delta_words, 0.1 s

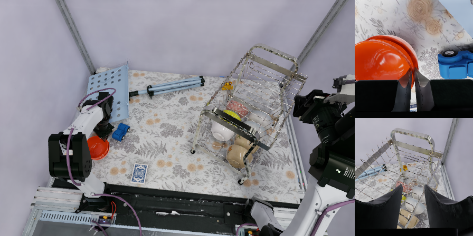R 386 477 364, 9 12 99, 99 5 -10, 40. L -327 882 420, -38 92 4, 60 21 77, 4. Camera 954, 2 85 52, 100 -2 0

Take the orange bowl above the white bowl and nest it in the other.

R right 0 close 1 L right 1 up 3 away 4 tipaway 2 ccw 1 tipright 1 close 4
